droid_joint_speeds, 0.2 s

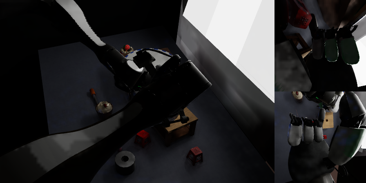R joints 3 -57 77 27 -82 59, 440 -101 249, 53 84 -12, 33 -8 94, 43, tips 29 108 71, 32 40 76, 19 75 5, 35 73 -7, 50 72 -24. L joints 20 -108 94 71 68 -2, 512 54 29, 0 -6 -100, 98 18 -1, 38, tips 39 -110 67, 38 -47 70, 19 -76 8, 34 -74 -5, 46 -74 -24. Camera 222 -608 667, 25 73 -64, 95 -32 0

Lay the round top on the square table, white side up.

[0.00, 0.00, 0.00, 0.00, 0.00, 0.00, 0.48, 0.000, 0.000, 0.000, 0.000, 0.000, 0.000, 0.000, 0.000, 0.000, 0.000, 0.000, 0.000, 0.000, 0.000, 0.000, 0.00, -0.01, 0.02, -0.01, 0.00, 0.00, 0.52, 0.000, 0.000, 0.000, 0.000, 0.005, 0.001, 0.000, 0.000, 0.000, 0.000, 0.000, 0.000, 0.000, 0.000, 0.000]
